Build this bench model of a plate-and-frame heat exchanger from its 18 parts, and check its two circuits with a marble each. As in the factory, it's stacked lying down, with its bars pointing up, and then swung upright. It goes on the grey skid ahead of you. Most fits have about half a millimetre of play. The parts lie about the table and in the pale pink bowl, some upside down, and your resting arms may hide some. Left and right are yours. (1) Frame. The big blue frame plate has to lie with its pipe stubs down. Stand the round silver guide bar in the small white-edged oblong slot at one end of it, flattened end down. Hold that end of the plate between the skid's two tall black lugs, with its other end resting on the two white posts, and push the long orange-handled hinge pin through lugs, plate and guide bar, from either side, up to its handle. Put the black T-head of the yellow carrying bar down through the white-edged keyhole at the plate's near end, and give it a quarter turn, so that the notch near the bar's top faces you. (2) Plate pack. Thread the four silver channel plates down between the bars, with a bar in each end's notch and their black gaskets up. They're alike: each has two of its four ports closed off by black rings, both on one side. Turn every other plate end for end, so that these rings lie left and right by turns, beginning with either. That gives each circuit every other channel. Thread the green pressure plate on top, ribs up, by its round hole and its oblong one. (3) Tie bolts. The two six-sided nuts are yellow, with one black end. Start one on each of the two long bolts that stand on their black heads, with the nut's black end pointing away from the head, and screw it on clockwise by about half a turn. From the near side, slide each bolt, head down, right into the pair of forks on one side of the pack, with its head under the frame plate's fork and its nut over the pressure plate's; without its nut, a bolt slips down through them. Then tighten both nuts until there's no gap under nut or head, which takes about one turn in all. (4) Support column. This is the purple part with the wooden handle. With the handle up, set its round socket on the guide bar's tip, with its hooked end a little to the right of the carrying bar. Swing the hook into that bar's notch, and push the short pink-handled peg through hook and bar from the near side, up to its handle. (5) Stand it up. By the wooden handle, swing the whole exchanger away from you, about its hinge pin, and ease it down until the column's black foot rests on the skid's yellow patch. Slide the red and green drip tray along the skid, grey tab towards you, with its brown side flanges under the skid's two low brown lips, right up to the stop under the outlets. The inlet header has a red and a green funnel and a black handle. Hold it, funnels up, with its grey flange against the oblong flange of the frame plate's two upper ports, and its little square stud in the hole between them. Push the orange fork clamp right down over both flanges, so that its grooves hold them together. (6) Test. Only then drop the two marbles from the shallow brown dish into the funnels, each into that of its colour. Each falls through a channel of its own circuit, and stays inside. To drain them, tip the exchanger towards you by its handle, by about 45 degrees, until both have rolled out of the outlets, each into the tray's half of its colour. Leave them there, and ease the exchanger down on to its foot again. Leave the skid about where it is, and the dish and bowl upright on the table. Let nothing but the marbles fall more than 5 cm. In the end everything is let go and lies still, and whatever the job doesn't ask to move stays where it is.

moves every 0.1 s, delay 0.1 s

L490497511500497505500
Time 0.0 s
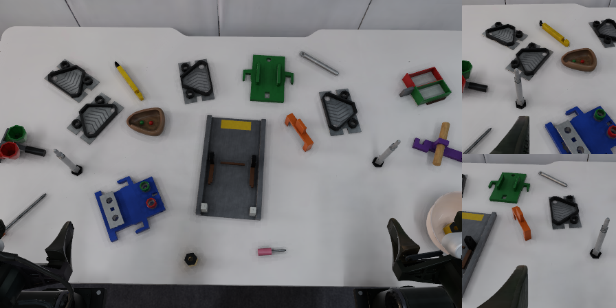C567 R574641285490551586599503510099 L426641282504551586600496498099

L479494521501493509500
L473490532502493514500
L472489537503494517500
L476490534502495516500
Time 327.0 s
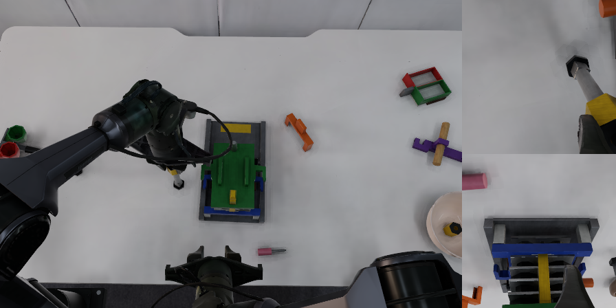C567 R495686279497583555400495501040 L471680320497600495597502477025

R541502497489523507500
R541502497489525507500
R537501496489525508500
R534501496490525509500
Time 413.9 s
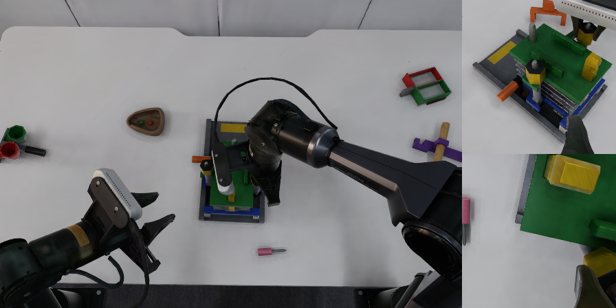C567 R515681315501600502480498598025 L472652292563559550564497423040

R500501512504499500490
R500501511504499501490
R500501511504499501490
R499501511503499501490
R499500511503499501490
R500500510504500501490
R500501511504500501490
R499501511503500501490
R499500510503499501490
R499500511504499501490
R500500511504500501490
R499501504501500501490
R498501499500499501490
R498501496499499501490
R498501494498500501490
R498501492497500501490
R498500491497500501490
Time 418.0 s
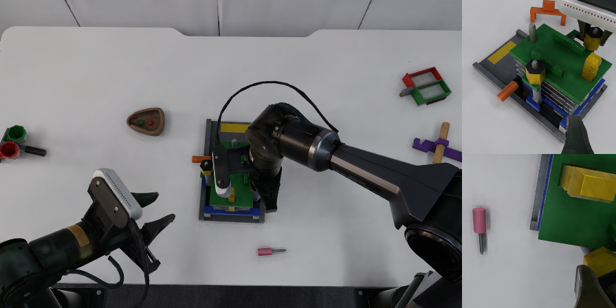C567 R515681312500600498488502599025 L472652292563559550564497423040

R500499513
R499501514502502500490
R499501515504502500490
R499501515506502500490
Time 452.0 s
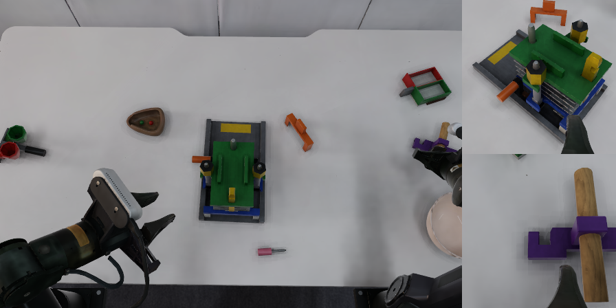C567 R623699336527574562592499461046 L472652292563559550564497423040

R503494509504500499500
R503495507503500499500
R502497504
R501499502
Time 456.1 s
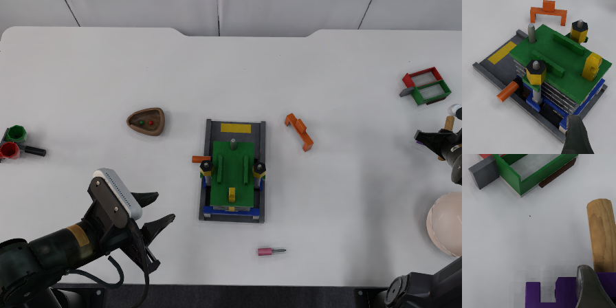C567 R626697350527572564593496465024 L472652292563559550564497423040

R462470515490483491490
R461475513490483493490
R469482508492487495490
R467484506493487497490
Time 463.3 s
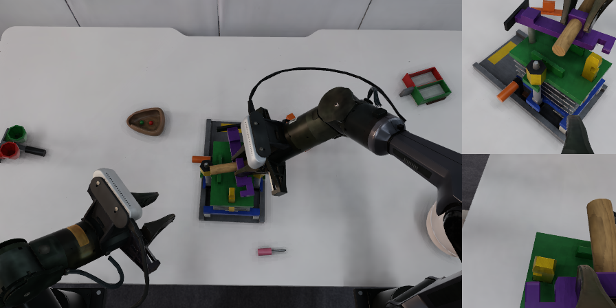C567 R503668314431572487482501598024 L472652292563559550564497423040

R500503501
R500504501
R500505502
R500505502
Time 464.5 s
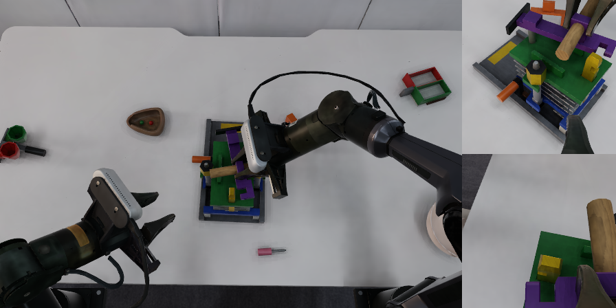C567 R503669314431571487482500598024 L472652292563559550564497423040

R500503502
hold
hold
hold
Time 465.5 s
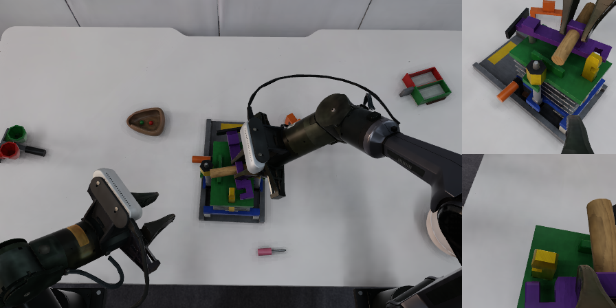C567 R503673315431572488482500598024 L472652292563559550564497423040

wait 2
R499500500500502500490
R498500500500505500490
R497500500500507500490
R497500499500507500490
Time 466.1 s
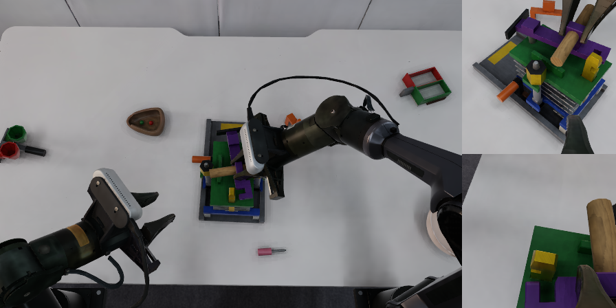C567 R502673315431571490485499599024 L472652292563559550564497423040

R497499500499507500490
R497499500499507500490
R497499500499507500490
R497500500501506500490
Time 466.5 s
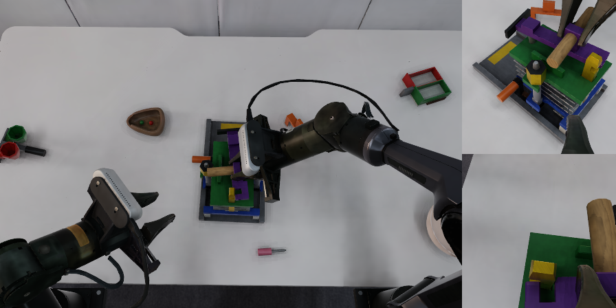C567 R501673315430571495491499600024 L472652292563559550564497423040

R497500500500507500490
R496499499499507500490
R496499500499508500490
R495500500499508500490
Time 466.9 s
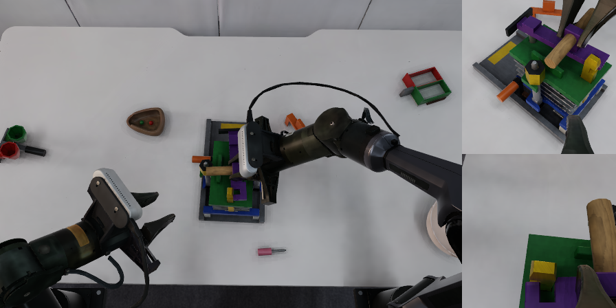C567 R501673315430572499496498600024 L472652292563559550564497423040

R494500500498509500490
R493500501498509500490
R494500501498508501490
R494500501498506501490
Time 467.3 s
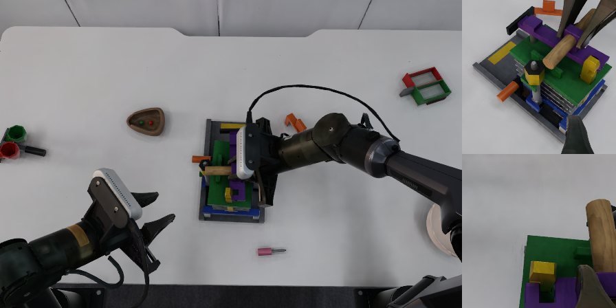C567 R500673315431572503500497600024 L472652292563559550564497423040

R495500501497506501490
R495500501497505501490
R495500501497505501490
R495500501497505501490
R495500501497505501490
R495500501497505501490
R495500501497505501490
R495500501497505501490
R495500501497505501490
R495500501497505501490
R495500501497505501490
R498500500498501502490
R501500499498498503490
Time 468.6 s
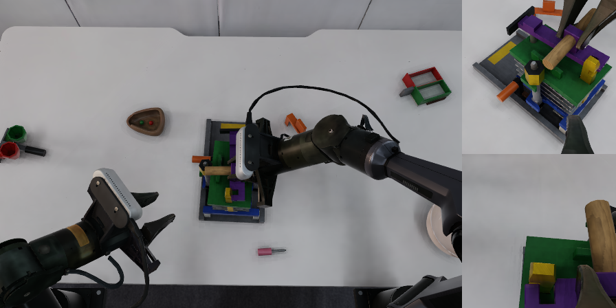C567 R500673315430572503501496600024 L472652292563559550564497423040

R501500499498497503490
R500499500498499503490
R499498500498499502490
R498498500497501502490
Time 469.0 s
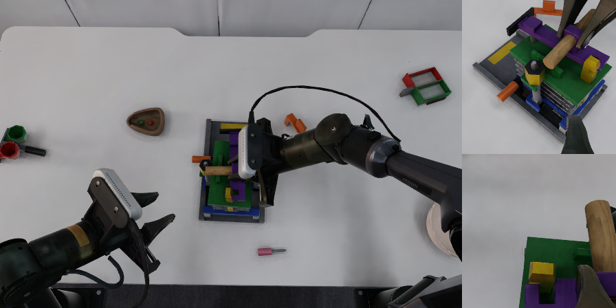C567 R500673315429570502500498600024 L472652292563559550564497423040

R498498500497503501490
R497499500498503501490
R497499500499504501490
R496499500499505501490
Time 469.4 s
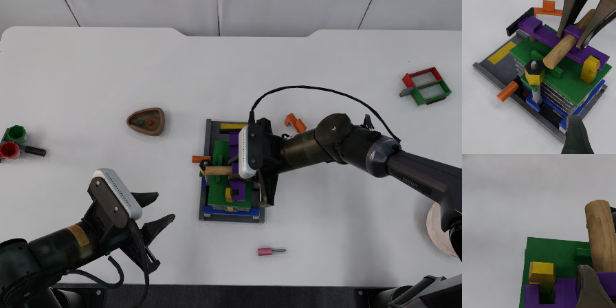C567 R500673315428570502500498600024 L472652292563559550564497423040

R495499500499506501490
R495499500498505501490
R496499500498504501490
R496499500498504501490
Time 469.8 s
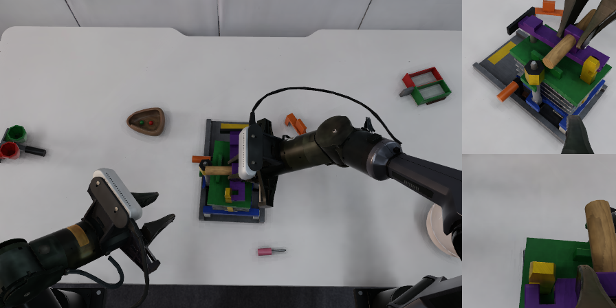C567 R500673315428570503501497600024 L472652292563559550564497423040

R496500500498504501490
R496500500497504501490
R496500500497504501490
R496499500497504501490
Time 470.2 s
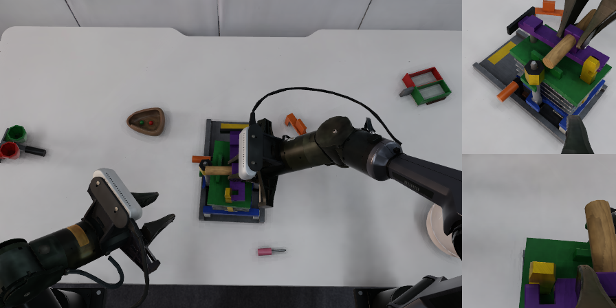C567 R500673315428570504502496600024 L472652292563559550564497423040

R496499500497504501490
R496500500497504501490
R496500500497504501490
R496499500497504501490
R496500500497504501490
R496500500497504501490
R499500499498500500490
R502500498499496500490
R501499499499496500490
R501499499499496501490
R501498498499495501490
R501498498499495501490
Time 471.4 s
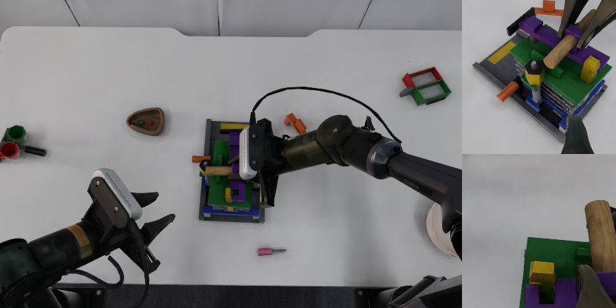C567 R501673314428569502499497600024 L472652292563559550564497423040

R500498499498497500490
R500498498498497500490
R500498498
R500498498
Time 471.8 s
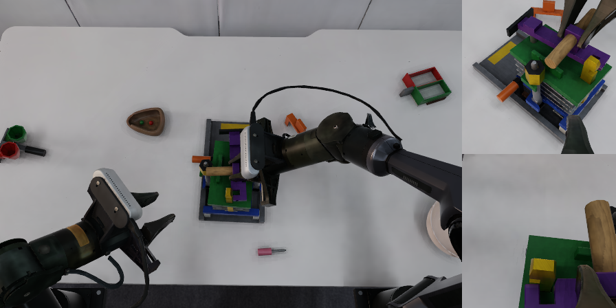C567 R501673314428569500497498600024 L472652292563559550564497423040

R499498499
hold
hold
hold
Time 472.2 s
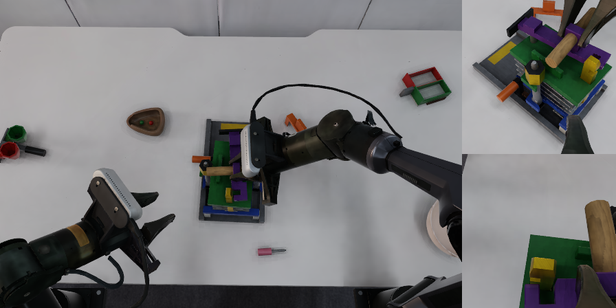C567 R501673314428569498496499600024 L472652292563559550564497423040

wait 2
R499499500500502500490
R498499500500503500490
R497499500500505500490
R496499501500506500490
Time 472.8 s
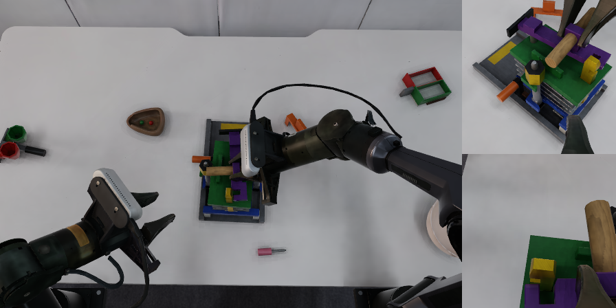C567 R501673315428569499498499600024 L472652292563559550564497423040

R496499501500506500490
R497500500501506500490
R497500500501507500490
R497500501501507501490
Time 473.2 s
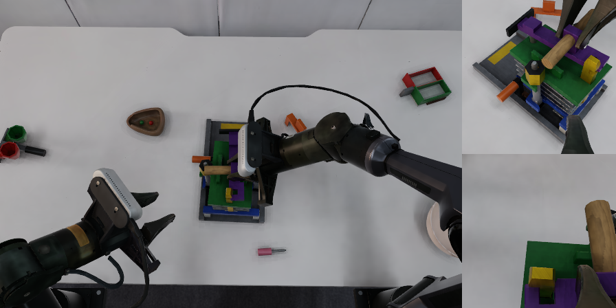C567 R500673315428570502502499600024 L472652292563559550564497423040

R498499501500505501490
R499499501500504500490
hold
hold
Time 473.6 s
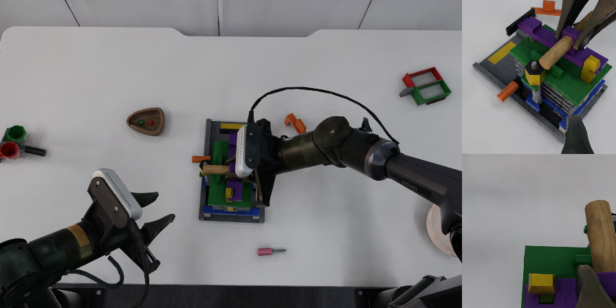C567 R499673315428569504505499600024 L472652292563559550564497423040

hold
hold
hold
hold
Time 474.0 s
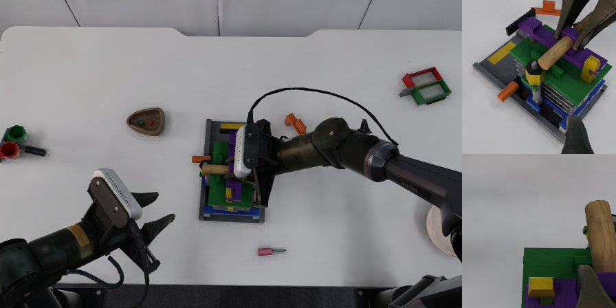C567 R499673315428570505507499600024 L472652292563559550564497423040

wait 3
R500500500
R498500500500502500490
R498500500500503500490
R497500501500504500490
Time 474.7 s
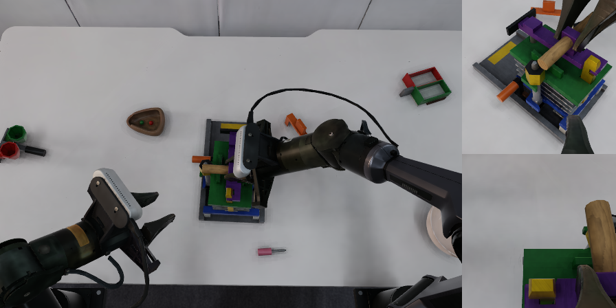C567 R498673315429570507509499600024 L472652292563559550564497423040

R498500500
hold
hold
hold
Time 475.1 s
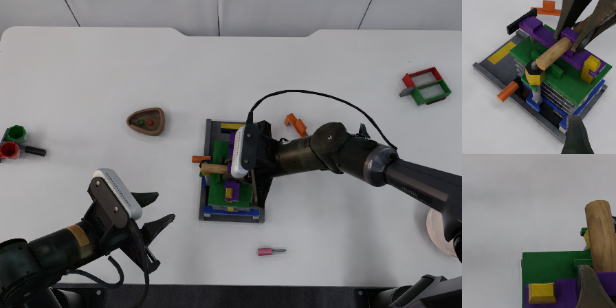C567 R498673315429570508511499599024 L472652292563559550564497423040

hold
R499500500500500500514
R499500500500500500513
R499500500500500500511
hold
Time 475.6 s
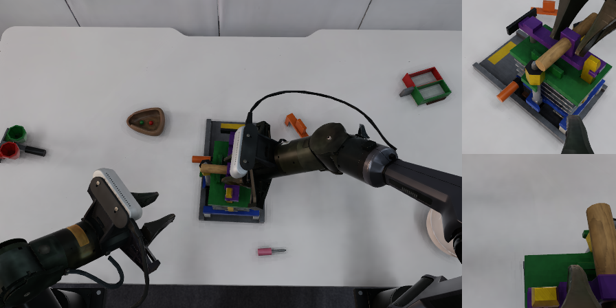C567 R498672314428569508511500599035 L472652292563559550564497423040

R502500502
R502500502
R501500502
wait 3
R508492499
R515485497499500500500
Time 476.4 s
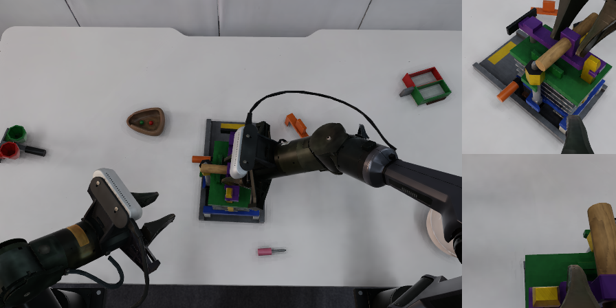C567 R498672315429570509511499599036 L472652292563559550564497423040

R521479495
R523479491
R524479489498498500506
R525479487498498499506
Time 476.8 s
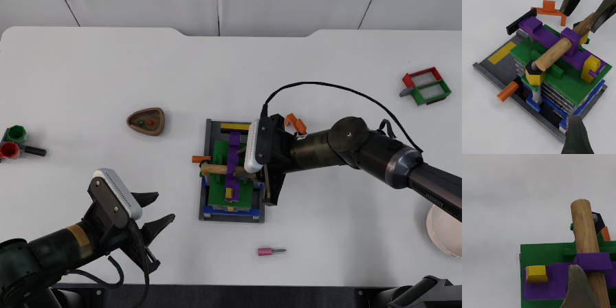C567 R505664315428569510512498599038 L472652292563559550564497423040

R523488474495496494500
R521496462493494489500
R515502464492495489500
R512513462491494486500
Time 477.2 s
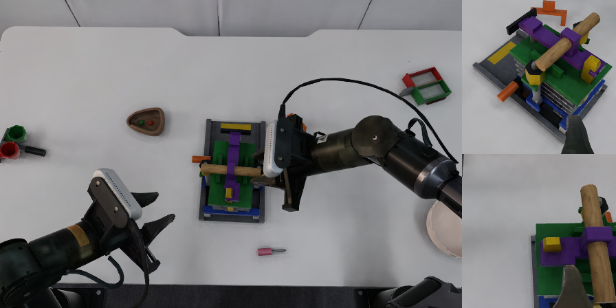C567 R512659308434575506509500600041 L472652292563559550564497423040

R510522460490495483500
R508519469492496487500
R508523471493497485500
R509527471494496482500
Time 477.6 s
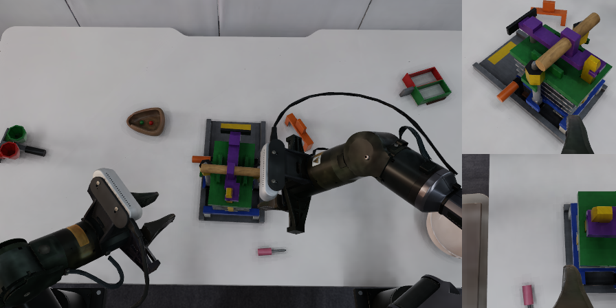C567 R514664299445584498504505600041 L472652292563559550564497423040

R509534469495496478500
R510538470496496476500
R509542473498496475500
R509543476500496475500
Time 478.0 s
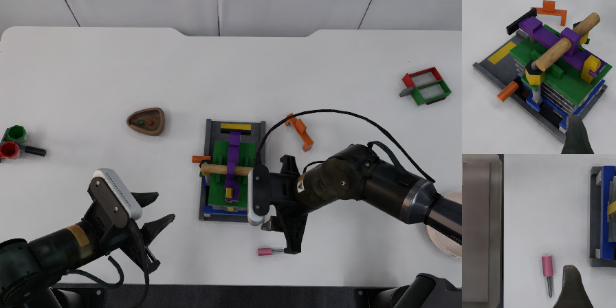C567 R516673290466594494500506600041 L472652292563559550564497423040

R507546479503496476500
R505546482505496478500
R503534488504497484500
R503530491503497488500
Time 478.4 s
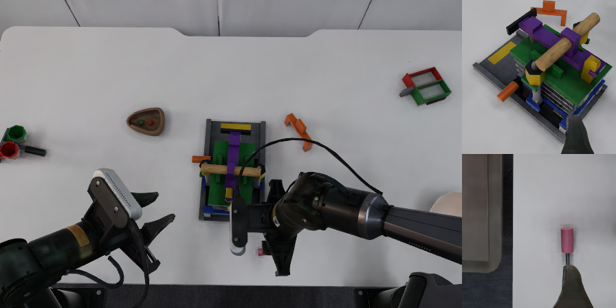C567 R518685284489599498497502600041 L472652292563559550564497423040

R502528492502497490500
R502528492502497491500
R503525493502498492500
R503522495501498495500
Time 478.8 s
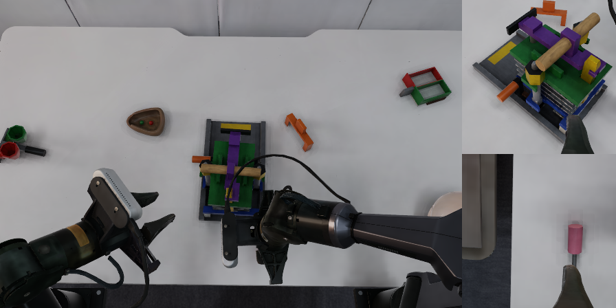C567 R517692282498600500494499600041 L472652292563559550564497423040

R504519496500499497500
R504517497
R504516497
R504516497
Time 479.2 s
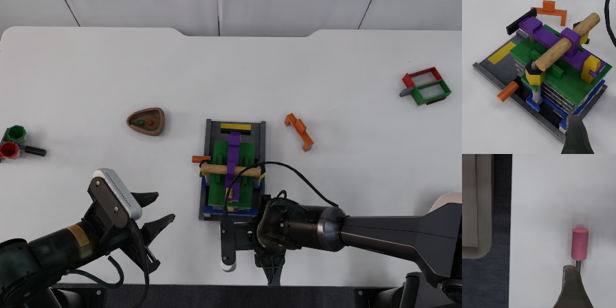C567 R517696282498600501493499600041 L472652292563559550564497423040

R504516497
R505515498
R505512498
R505509498
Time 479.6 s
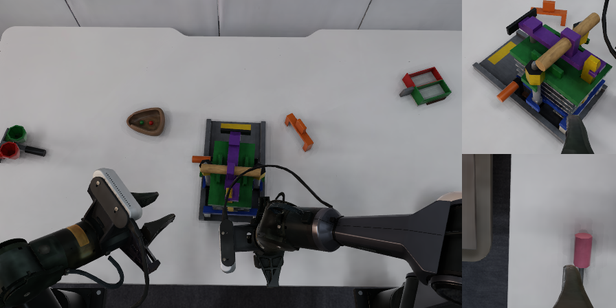C567 R517699282498600501493499600041 L472652292563559550564497423040

R505507497
R505507497
R506507497499500497500
R505505498
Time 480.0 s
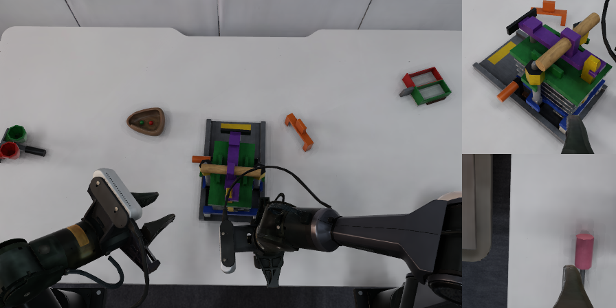C567 R518700282499600501493499600041 L472652292563559550564497423040

R503503499
R501501499
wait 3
R501511500
R502520500500499500500
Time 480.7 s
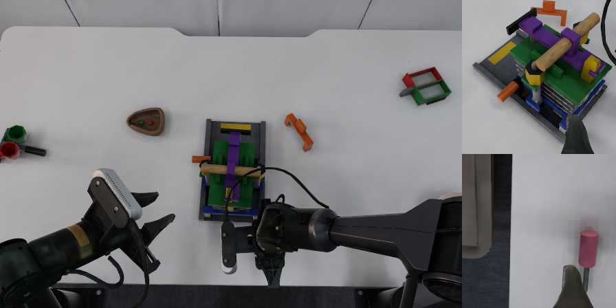C567 R518701281501600500493500600041 L472652292563559550564497423040

R501521501
R499519502
R498516502501499501500
R499514502
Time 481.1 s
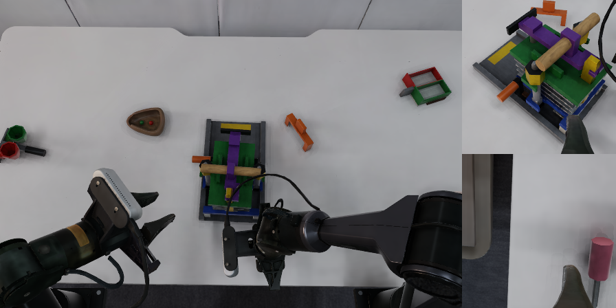C567 R519708281502600500491500600041 L472652292563559550564497423040

R499510502
R499508501
R499508501
R499509501
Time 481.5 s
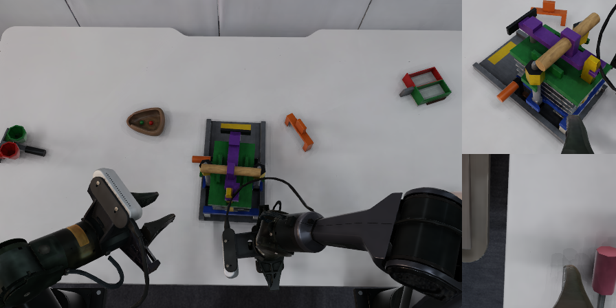C567 R519711281501600501491499600041 L472652292563559550564497423040

R499509501
R499509502
R499506502
R499503502
